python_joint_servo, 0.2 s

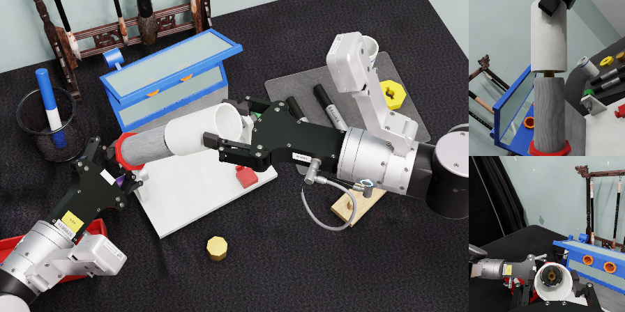R joints 41 60 -61 -117 72 3 1, 457 -34 270, 59 79 -13, 78 -61 -17, 47. L joints -67 52 113 -85 -22 -27 27, 528 94 142, 68 -73 -7, -55 -44 -72, 22. Camera 119 59 840, 46 -14 -88, -29 -96 0
right.servo_j([0.709, 1.055, -1.073, -2.038, 1.259, 0.046, 0.023])
right.gripper.move(0.047)
left.servo_j([-1.174, 0.907, 1.966, -1.487, -0.382, -0.479, 0.474])
left.gripper.move(0.022)

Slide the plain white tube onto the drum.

right.servo_j([0.709, 1.035, -1.078, -2.025, 1.247, 0.047, 0.020])
right.gripper.move(0.002)
left.gripper.move(0.000)
